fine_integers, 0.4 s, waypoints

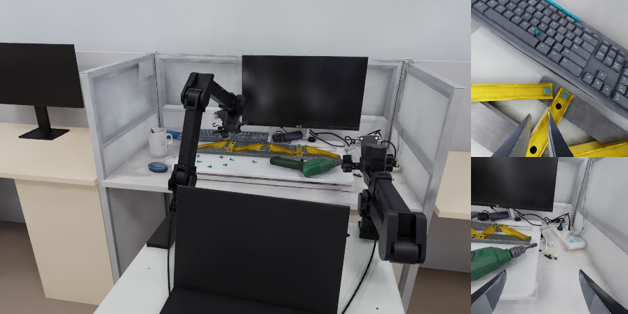R 243 -293 111, 99 2 -11, 3 -99 11, 88. L 479 263 60, 55 28 -79, 62 -77 16, 20. Camera -964 -97 593, 90 20 -39, 22 -98 1
24291,-29318,11104,22924,1432,20509,8780,47943,26264,5955,-27124,-10491,-10011,2043

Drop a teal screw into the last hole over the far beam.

24292,-29323,11121,22919,1429,20513,8780,40884,23734,5604,-28134,-16443,-4652,2174
